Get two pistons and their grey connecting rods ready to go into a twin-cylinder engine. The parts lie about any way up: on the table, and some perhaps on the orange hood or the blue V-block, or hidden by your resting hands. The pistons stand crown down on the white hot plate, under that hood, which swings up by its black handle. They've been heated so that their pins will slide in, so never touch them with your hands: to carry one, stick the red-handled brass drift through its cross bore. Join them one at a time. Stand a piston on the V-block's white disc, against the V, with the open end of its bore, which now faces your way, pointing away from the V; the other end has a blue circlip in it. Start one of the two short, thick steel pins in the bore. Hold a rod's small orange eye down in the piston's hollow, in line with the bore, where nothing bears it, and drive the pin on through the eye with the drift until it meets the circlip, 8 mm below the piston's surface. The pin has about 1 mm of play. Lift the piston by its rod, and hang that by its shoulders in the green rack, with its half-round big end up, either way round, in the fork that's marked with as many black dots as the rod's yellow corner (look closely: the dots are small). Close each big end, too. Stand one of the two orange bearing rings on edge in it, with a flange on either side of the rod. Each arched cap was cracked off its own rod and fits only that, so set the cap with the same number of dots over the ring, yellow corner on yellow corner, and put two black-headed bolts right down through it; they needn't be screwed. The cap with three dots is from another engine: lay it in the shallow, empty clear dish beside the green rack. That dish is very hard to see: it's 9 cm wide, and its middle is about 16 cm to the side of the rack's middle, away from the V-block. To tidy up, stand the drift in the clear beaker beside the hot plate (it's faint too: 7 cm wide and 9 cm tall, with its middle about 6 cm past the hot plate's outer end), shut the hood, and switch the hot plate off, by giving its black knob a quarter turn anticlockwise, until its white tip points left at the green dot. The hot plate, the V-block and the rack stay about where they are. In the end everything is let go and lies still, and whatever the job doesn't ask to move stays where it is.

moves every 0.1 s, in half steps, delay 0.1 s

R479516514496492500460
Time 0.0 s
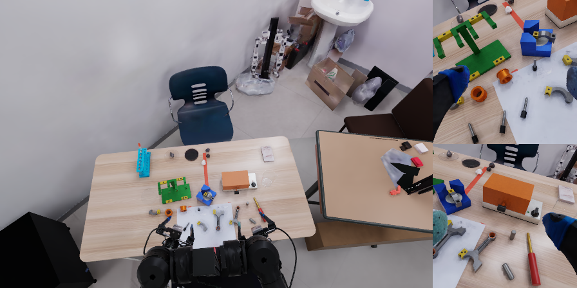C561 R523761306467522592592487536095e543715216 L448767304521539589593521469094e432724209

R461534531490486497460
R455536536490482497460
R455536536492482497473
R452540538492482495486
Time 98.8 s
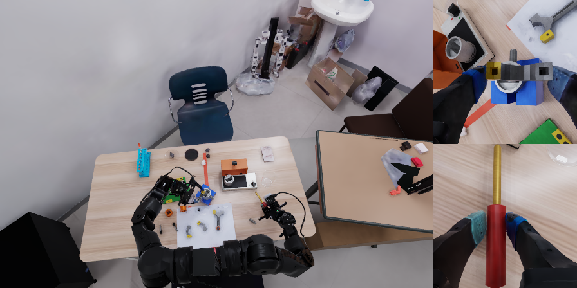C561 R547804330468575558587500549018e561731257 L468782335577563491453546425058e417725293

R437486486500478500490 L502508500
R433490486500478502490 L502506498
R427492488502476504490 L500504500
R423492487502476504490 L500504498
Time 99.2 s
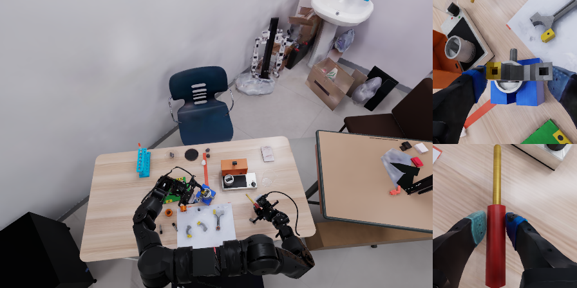C561 R535802328459574553579500561018e561731256 L468783335577563491453546425058e418726293

R450492494502484502490
R448492495504482502490
R437492490504478502490
R423490487502476504490
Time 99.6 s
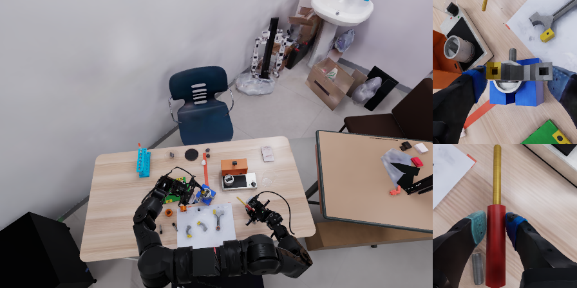C561 R524801326452573548570500571018e560733257 L468783335577563491453546425058e419726293

R428490492502476504490e496506518
R438490495504480504490e496506522
R450492498504484502490 Le504508496
R460494496502486500490 Le504508496
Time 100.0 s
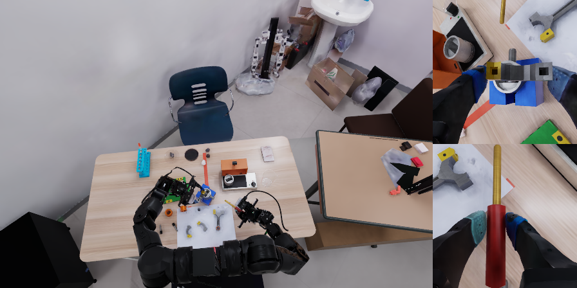C561 R511800324443572540559501581018e558734260 L468784335577563491453546425058e419726293

R470494499502490500490
R478498502
R479502506
R481504506
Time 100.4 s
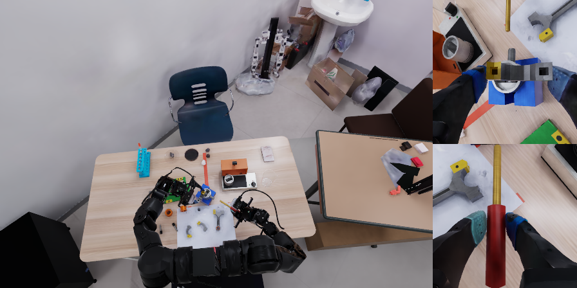C561 R505800324441571539555500584018e557736262 L468784335577563491453546425058e419727292

R485504507
R488506505e499500516
R488504505500498500490e500500518
R490504505
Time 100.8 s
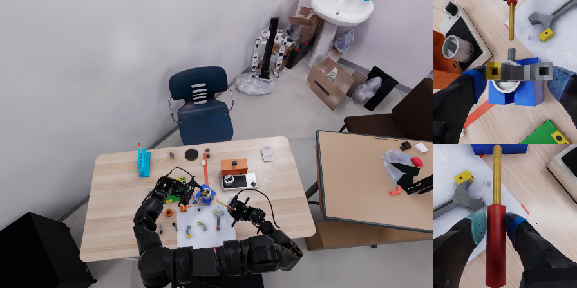C561 R501800325440571538554500584018e555737263 L468784335577563491453546425058e419727292

R497502506
hold
hold
hold
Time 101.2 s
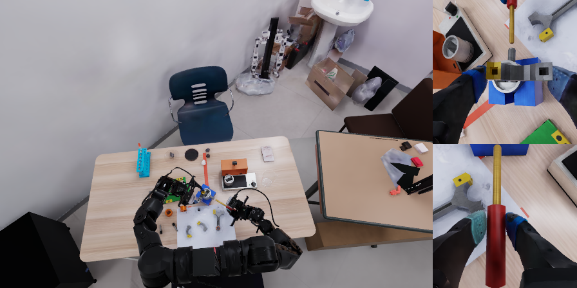C561 R500801326440571538553500585018e555737265 L468784335577563491453546425058e419727292

hold
L500498502500498498490
L500496504
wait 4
R493500505
R489500509
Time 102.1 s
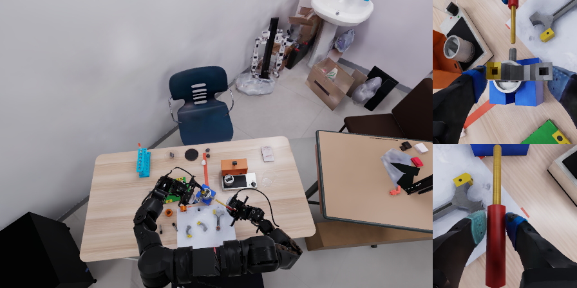C561 R500801326440571538553500585018e555738265 L468783335577563491453546425058e419727292

R491500507
R494500503500500502490
R492500505
R494500503
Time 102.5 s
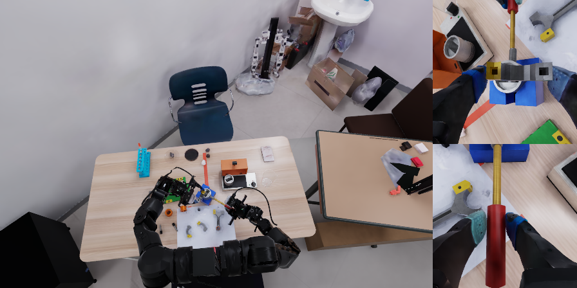C561 R498801327440571538553500585018e553738266 L468783335577563491453546425058e419727292

R492498505
R489500507
R491500507
R496500502
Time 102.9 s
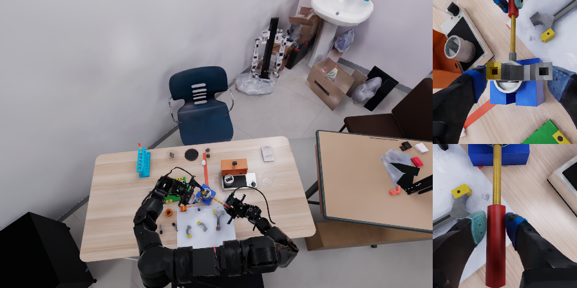C561 R497801328440571537553500585018e552739267 L468783335577563491454547425058e419727292

hold
hold
R494500501
R488500503
R485498507
